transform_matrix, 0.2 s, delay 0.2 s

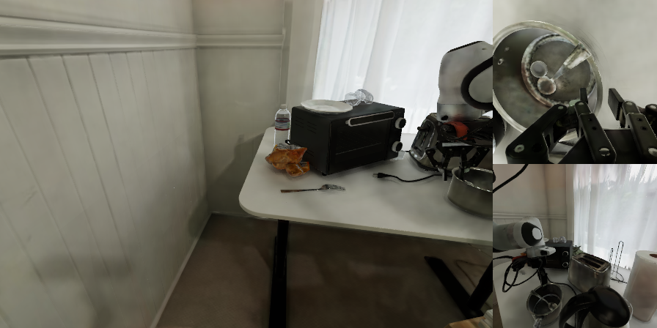R 399 -22 74, -13 -20 -97, 56 79 -24, 32. Camera -93 667 416, 88 -15 -45, -17 -98 -1
matrix: -0.818 0.560 -0.134 0.399 0.575 0.792 -0.203 -0.022 -0.008 -0.243 -0.970 0.074; gripper: 0.032

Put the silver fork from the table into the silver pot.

matrix: -0.720 0.683 -0.123 0.413 0.689 0.684 -0.239 0.046 -0.079 -0.257 -0.963 0.127
